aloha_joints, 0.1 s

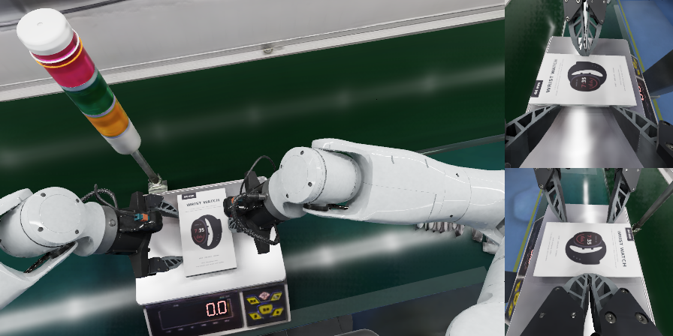R joints -36 -38 20 -130 41 57 29, 284 11 135, 6 55 -84, 100 -5 4, 0. L joints -18 -11 36 -127 -41 23 -45, 283 126 130, 1 -57 -82, -100 3 -3, 79. Camera 106 11 782, 41 -8 -91, -20 -98 0
[-0.314, -0.194, 0.634, -2.212, -0.720, 0.400, -0.777, 1.00, -0.628, -0.666, 0.350, -2.269, 0.710, 1.003, 0.508, 0.00]

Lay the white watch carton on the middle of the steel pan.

[-0.306, -0.186, 0.642, -2.217, -0.713, 0.378, -0.770, 1.00, -0.644, -0.684, 0.341, -2.267, 0.705, 0.992, 0.498, 0.00]
